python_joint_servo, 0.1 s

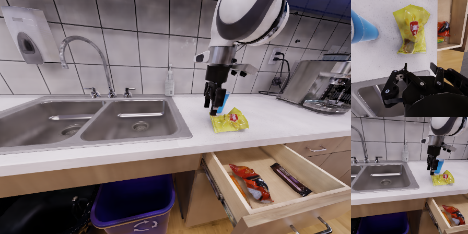R joints -3 28 20 -106 -11 131 -58, 615 171 267, -2 1 -100, -98 20 2, 78. Camera 250 410 441, 86 -23 -46, -24 -97 5
arm.servo_j([-0.050, 0.495, 0.347, -1.844, -0.193, 2.290, -1.008])
arm.gripper.move(0.078)

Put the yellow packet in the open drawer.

arm.servo_j([-0.030, 0.576, 0.309, -1.876, -0.246, 2.418, -0.977])
